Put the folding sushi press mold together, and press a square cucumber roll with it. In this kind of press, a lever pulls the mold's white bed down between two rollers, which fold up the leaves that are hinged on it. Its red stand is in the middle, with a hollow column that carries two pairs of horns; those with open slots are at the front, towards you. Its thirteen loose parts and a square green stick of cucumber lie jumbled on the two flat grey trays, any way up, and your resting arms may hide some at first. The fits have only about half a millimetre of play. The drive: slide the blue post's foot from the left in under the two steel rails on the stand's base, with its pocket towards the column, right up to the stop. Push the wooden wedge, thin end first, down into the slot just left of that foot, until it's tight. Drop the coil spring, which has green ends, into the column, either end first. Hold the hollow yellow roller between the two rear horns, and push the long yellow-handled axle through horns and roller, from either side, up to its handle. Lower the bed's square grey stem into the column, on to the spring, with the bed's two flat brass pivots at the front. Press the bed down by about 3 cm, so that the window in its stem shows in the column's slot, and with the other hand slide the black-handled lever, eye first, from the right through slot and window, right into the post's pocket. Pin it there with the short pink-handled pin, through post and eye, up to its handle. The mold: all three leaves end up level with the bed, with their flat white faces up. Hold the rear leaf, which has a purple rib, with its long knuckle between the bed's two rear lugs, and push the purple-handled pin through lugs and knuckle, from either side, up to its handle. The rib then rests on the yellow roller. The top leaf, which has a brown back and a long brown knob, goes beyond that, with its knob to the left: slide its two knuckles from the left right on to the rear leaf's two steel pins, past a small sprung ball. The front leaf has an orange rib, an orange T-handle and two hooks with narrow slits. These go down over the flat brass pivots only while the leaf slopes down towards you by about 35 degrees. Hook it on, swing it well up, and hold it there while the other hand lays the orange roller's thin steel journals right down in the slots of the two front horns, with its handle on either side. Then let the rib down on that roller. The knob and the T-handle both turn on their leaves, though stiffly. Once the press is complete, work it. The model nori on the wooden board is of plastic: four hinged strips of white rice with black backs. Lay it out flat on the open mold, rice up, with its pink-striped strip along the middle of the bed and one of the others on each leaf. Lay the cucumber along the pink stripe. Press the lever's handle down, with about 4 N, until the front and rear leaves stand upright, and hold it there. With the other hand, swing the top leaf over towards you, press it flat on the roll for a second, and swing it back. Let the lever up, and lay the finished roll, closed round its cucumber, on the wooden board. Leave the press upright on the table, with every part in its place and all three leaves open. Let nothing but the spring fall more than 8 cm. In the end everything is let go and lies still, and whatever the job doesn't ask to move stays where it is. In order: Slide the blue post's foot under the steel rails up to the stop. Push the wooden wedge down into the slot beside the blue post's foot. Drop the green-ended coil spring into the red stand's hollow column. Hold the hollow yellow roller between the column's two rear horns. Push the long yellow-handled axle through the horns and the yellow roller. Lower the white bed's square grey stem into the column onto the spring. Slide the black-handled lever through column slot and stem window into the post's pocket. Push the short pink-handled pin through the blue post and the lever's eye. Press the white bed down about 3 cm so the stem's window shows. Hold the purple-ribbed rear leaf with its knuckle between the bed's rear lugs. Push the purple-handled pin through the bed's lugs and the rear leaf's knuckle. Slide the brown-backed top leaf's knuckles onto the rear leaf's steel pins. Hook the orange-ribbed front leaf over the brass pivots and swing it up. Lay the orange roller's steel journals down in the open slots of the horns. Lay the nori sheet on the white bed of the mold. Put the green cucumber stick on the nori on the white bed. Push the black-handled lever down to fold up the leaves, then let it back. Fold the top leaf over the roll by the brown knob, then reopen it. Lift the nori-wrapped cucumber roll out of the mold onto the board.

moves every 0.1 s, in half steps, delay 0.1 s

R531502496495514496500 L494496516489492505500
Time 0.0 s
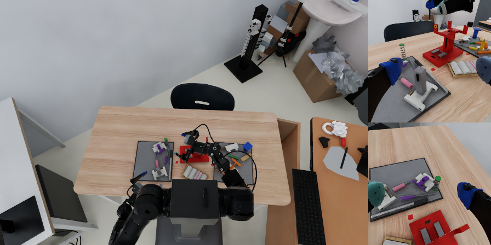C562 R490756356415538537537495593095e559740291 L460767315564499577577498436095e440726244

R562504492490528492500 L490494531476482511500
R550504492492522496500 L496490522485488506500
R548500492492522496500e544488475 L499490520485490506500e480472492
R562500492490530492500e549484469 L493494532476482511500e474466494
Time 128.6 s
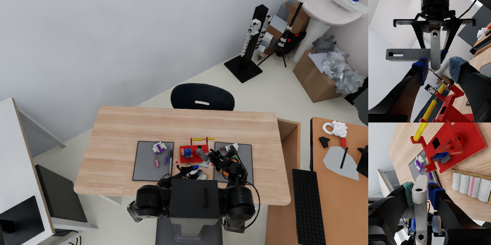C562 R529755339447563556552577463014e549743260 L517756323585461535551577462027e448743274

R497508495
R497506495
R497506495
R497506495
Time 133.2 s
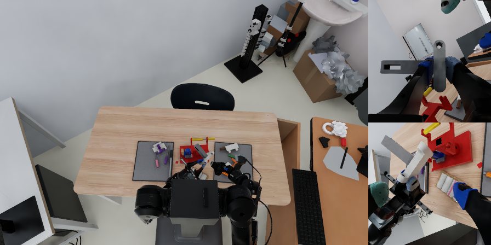C562 R538748326443552564570571504088e554734242 L522752332578457546562545436014e457746272

R521500505526484485500 L494500519468504481490
R520498508528484484500 L495498521469504480490
R519498514528486484500e505506511 L494496519469504480490
R520500518528486484500e510508515 L494498519468506481490
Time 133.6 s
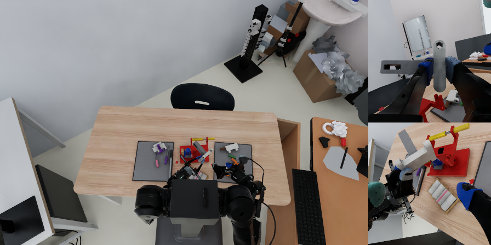C562 R541747326440546566575561526093e557733242 L521752337574458553565520426014e458746272

R519498524530484484500 L491498518468506481490
R518498526528482484500 L491496518469504480490
R518498544529484485500 L492496517469504480490
R518496558529484485500 L495498518469504480490
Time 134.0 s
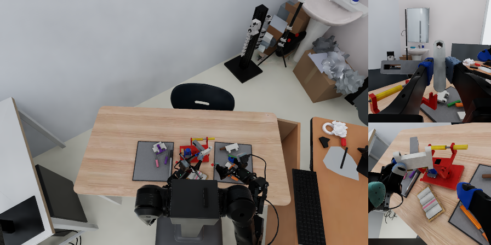C562 R544747331436539567576545547093e560735246 L519752341570461560563493422014e458746271

R510498539516490491500e546498532 L494496519469504480490
R506498515505496497500e544482504 L495496518469506480490
R501506497 L492496517469506480490
R501506497 L492496517469506480490e488498503
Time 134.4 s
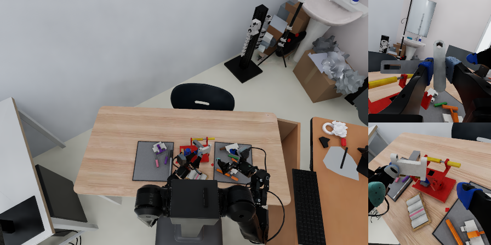C562 R545746337434535566575535556093e567735252 L518751345567466566557467425014e459746270

L492496517469504480490e485498506
Re526480492 L497498514470506481490
Re532476490 L497492517472506480490
R499506496 L495494518470508481490
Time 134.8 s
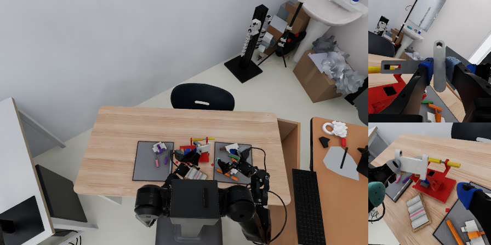C562 R545746337434535567575536556093e569734251 L517752348564474572548442435014e458746269

L492496520470506481490
L492496520470504481490e483498511
Re533474495 L492496520470504481490e482498512
Re537470494 L496492519473508482490
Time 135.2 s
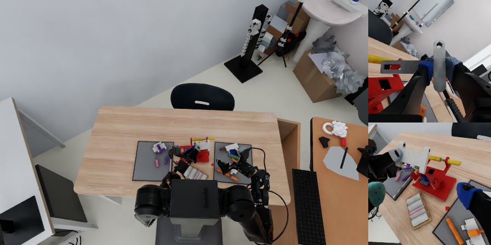C562 R545746337434535567575536556093e571732250 L515752352563482576537421450014e457745270

R501504497 L496488519472508480490
L491490523470506481490
L491492523473504482490
Re530474499 L493492522473504482490e519504499
